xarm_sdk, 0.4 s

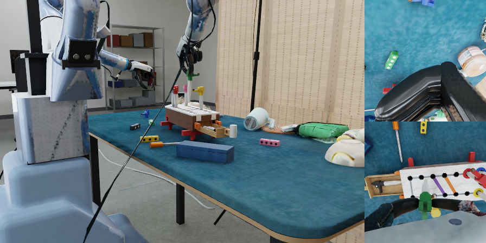R 407 -29 229, -4 -2 -100, 22 97 -3, 15, tips -5 98 111, -22 109 141, -25 79 89, -39 79 74, -58 82 68. L 451 374 156, 28 -44 -85, 95 22 20, 29, tips 3 95 122, 24 119 144, 24 77 86, 39 75 74, 56 75 66. Camera -234 -966 266, 54 82 -18, 84 -55 0
right.set_servo_cartesian([406.7, -29.3, 229.4, -178.5, -2.0, 167.2])
right.set_gripper_position(127)
right.move_thumb(-5.2, 98.3, 111.1)
right.move_index(-22.0, 109.3, 141.2)
right.move_middle(-24.7, 79.0, 88.6)
right.move_ring(-39.0, 79.1, 73.7)
right.move_little(-57.6, 82.2, 68.1)
left.set_servo_cartesian([450.7, 374.0, 156.4, 166.7, 29.0, 96.4])
left.set_gripper_position(247)
left.move_thumb(3.4, 95.0, 121.8)
left.move_index(23.9, 119.1, 144.1)
left.move_middle(24.2, 77.4, 86.5)
left.move_ring(39.5, 74.9, 74.3)
left.move_little(56.2, 75.2, 65.8)

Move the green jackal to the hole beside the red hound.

right.set_servo_cartesian([409.9, 19.1, 205.0, -179.8, 0.1, 172.6])
right.set_gripper_position(0)
right.move_thumb(-5.2, 98.3, 111.2)
left.set_servo_cartesian([453.3, 440.9, 127.6, 179.2, 43.2, 124.6])
left.set_gripper_position(305)
left.move_thumb(3.3, 95.4, 121.2)
left.move_index(23.9, 118.4, 143.9)
left.move_middle(24.2, 77.4, 86.4)
